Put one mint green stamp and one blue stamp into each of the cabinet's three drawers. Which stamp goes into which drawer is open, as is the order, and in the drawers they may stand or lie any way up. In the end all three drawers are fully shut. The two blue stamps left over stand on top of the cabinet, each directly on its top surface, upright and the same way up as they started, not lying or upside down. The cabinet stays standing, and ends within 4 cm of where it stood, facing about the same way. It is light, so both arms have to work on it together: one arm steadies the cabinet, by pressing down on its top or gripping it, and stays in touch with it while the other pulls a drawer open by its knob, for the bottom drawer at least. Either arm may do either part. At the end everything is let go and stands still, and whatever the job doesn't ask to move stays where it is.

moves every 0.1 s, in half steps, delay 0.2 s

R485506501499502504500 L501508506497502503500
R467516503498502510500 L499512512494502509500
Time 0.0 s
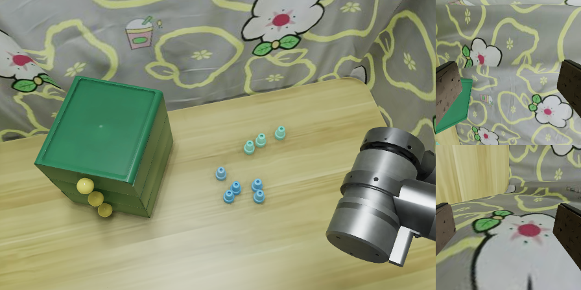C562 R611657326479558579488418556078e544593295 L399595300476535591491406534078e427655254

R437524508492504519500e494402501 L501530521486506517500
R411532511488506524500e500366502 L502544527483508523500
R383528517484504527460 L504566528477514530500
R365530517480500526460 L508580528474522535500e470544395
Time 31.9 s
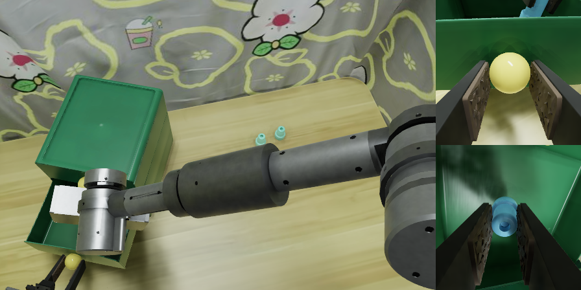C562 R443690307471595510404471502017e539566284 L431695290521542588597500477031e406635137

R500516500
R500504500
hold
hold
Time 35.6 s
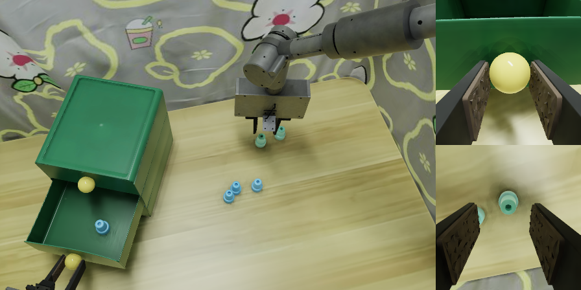C562 R528705369500600500400500505039e577566326 L431695290521542588597500477031e406635137

R501536506
R502552502
R500558500
R500548498
R500532498
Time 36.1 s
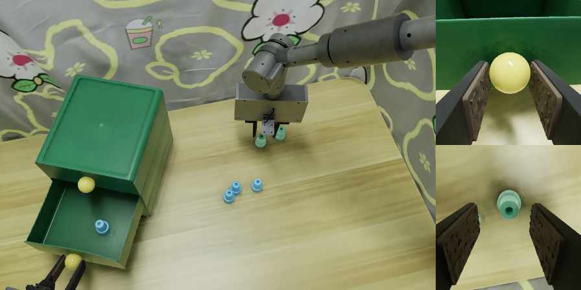C562 R528713370501600500400501505039e576573326 L431695290521542588597500477031e406635137

R500516498500498500470
R500504500500498500470
R500500500500500500487
R500500500500500500493
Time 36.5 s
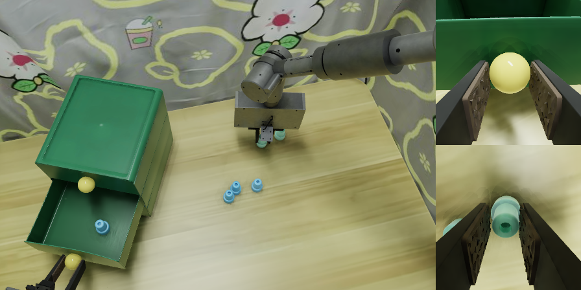C562 R528719370501600500400501505020e575579326 L431695290521542588597500477031e406635137

R500500500500500500492
R500500500500500500493
hold
hold
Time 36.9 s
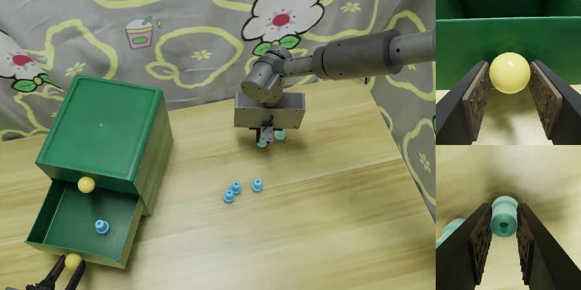C562 R528719370501600500400501504017e575578326 L431695290521542588597500477031e406635137

R500478500
R500454500
R499438504
R499434504
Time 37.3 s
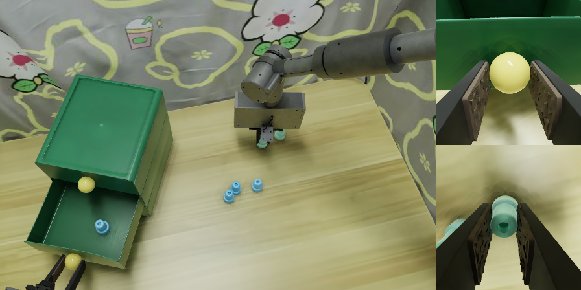C562 R528716369501600500400501503017e575576326 L431695290521542588597500477031e406635137

R500460502
R500488502
hold
hold
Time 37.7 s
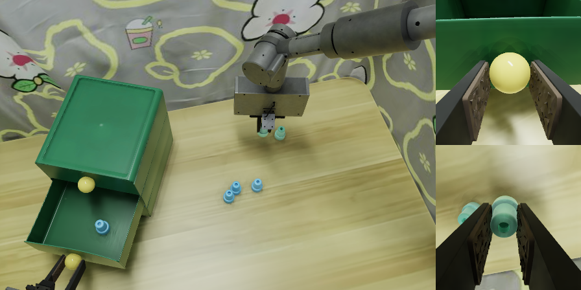C562 R528706371500600500400500503017e577567326 L431695290521542588597500477031e406635137

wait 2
R489494487
R477488474
R455476453500500502490
R437466435502502502490
R422460419503502505490
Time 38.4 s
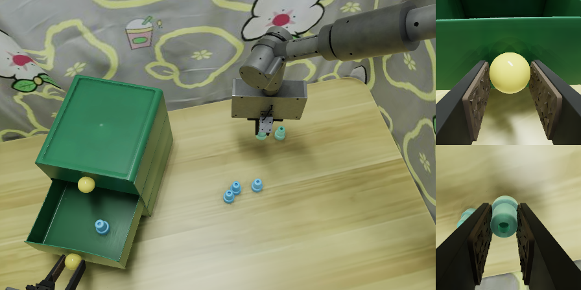C562 R525704367501600500400501504017e575565324 L431695290521542588597500477031e406635137

R416458409502502509490
R412454409502504511490
R412452409502506511490
R410450408502506511490
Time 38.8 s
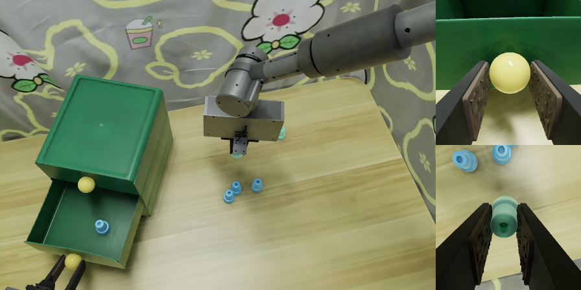C562 R509696350496600501400496508017e567555316 L431695290521542588597500477031e406635137

R409448410502504511490e453454428
R409448412504504511490e453456424
R408448416504506511490
R404452417503506513490
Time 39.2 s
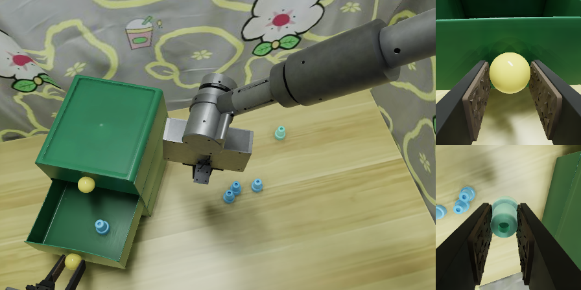C562 R492687333488599502401488512017e559546305 L431695290521542588597500477031e406635137

R399456418503506513490
R395468421504504511490
R390478424502504511490
R398506432500504508490
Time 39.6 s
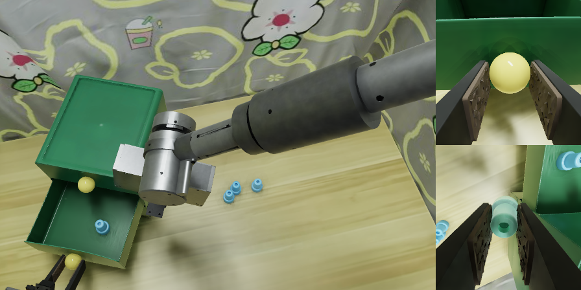C562 R472677316480598506404480517017e551541290 L431695290521542588597500477031e406635137

R406530442501504504490e450568448
R430562458e455590465
R447584472
R472582486
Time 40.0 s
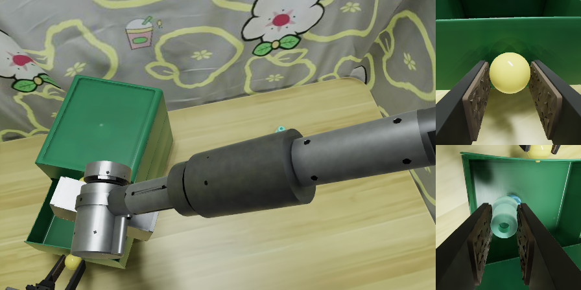C562 R448678301474596508406473520017e540552278 L431695290521542588597500477031e406635137

R485568493
R494548499
R496532499
R500516500e503514513
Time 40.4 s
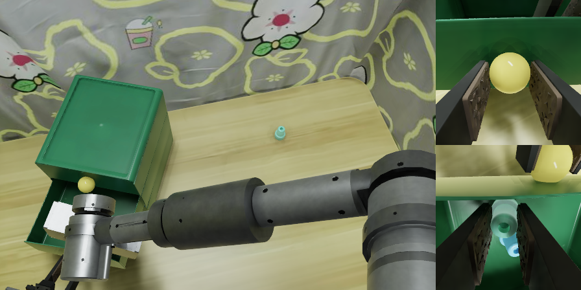C562 R442693298474596507406473520017e536569276 L431695290521542588597500477031e406635137

R500504502e505504513
hold
hold
hold
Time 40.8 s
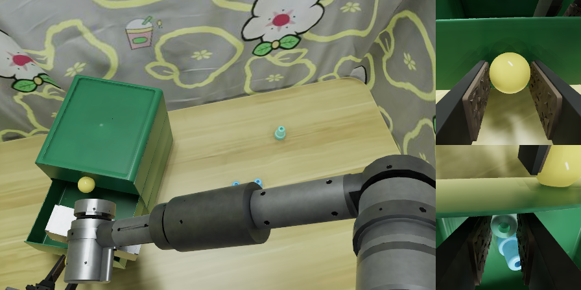C562 R441696298474596507406473520017e536573277 L431695290521542588597500477031e406635137

hold
R500500498500500500514
R500500500500500502514
R500500500500500502508
hold
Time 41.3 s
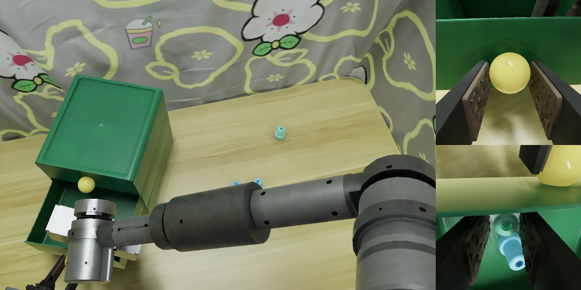C562 R441696298474596507406473520026e536573277 L431695290521542588597500477031e406635137

hold
hold
R502482498
R506464499
R511432505
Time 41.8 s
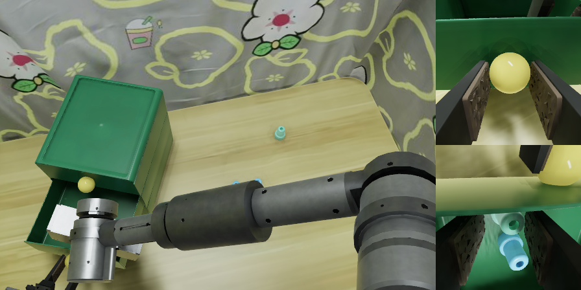C562 R441697298474596507406473520031e536572278 L431695290521542588597500477031e406635137

R519412506
R540424521505502497509
R560446534506502493509
R587480550509504488500e528440521 L503500513
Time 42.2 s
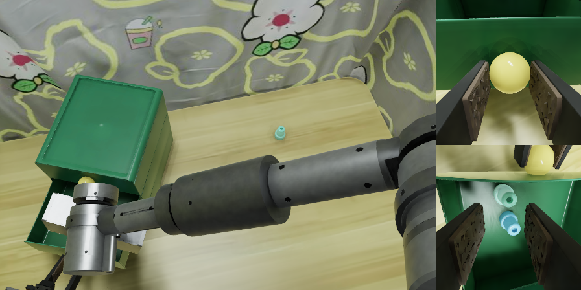C562 R446682299474596508406473520033e539558279 L431695290521542588597500477031e406635137

R607506561510506484500e525454518 L506500526
R617526561510506484500 L510498547
R620536560512508484500 L512498564
R620544558512508482500 L517498578
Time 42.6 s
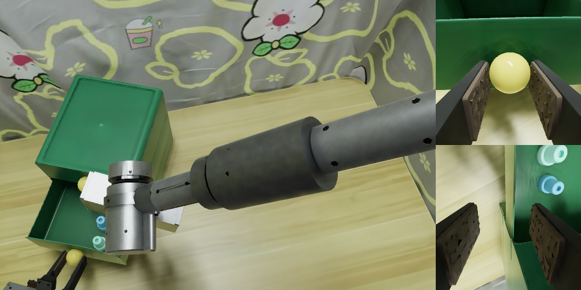C562 R465680309484598514404481522039e544546281 L432695294522542588597499476031e406638140

R619548555512506482500 L519498582
R616552557510506482500 L519496580
R614554558510506482500 L517498578
R612554560509506486500 L515498563
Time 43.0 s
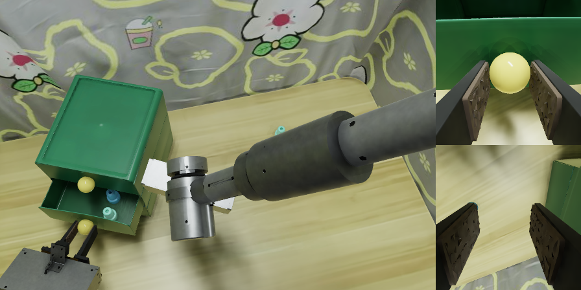C562 R491689322497597523404491526039e544544281 L435695309522542588597499476031e406649152

R610554559507504487500 L511496550
R595546552504502491500 L508496537
R579540542 L506498526
R555528531 L503498513
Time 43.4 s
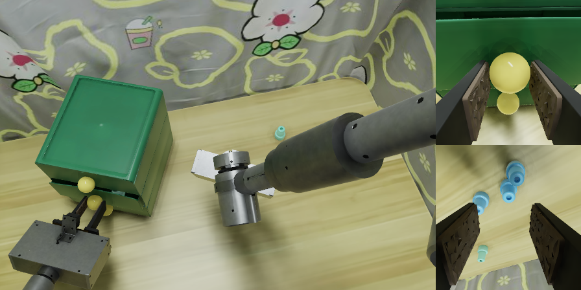C562 R513700335508595529405499530039e543548283 L437695321522542588597499476031e407657163

R539520519 L501500504
R519510508 L500500500500500502523
R505502503 L500500500500500502523
L498492489502502500511
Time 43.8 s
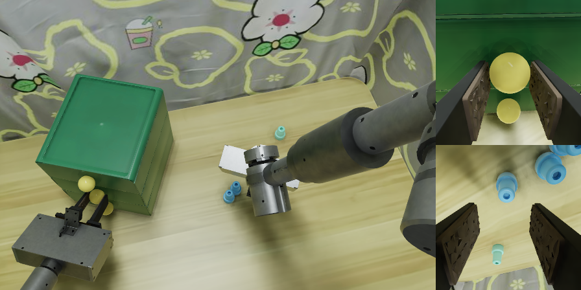C562 R524705339509595529404500530039e543551286 L438695323522542588597499476031e407658166

L497484479
L495462476
L495442478
L497434487
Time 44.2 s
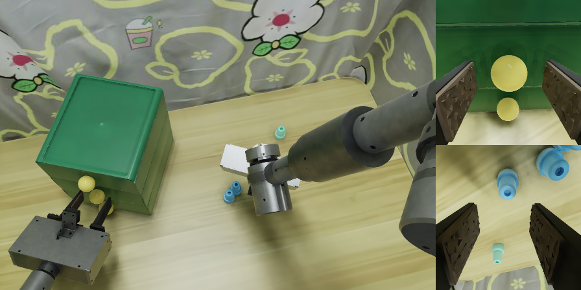C562 R524706340509595530404500530039e543551286 L437692321522542588597499477053e407657164

Re508498512 L499436496
Re509498514 L500452502
L501468504
L502484502
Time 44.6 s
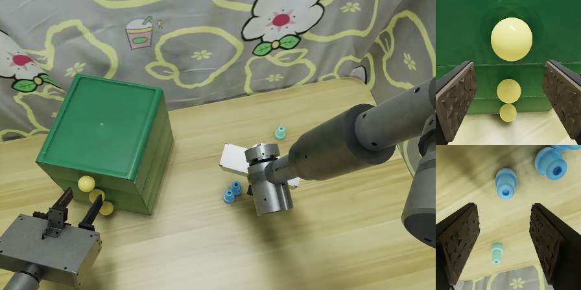C562 R524705341509595530404500529039e544551287 L437680319522542588597499477053e404655162

L500496500
hold
hold
R502518498502502500500 L506496510
